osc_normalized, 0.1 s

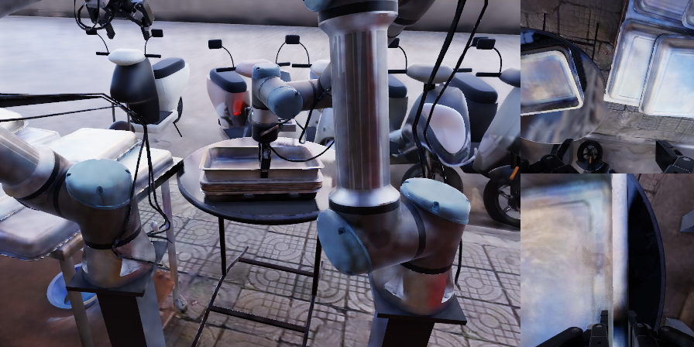R 400 32 127, 4 2 -100, -98 -17 -4, 21. L 372 376 514, 48 1 -88, 1 100 2, 88. Camera -578 -60 661, 87 9 -48, 11 -99 0

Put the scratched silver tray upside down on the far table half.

[0.009, 0.001, 0.037, 0.015, -0.101, -0.003, 0.99, 0.000, 0.000, 0.000, 0.000, 0.000, 0.000, -1.00]
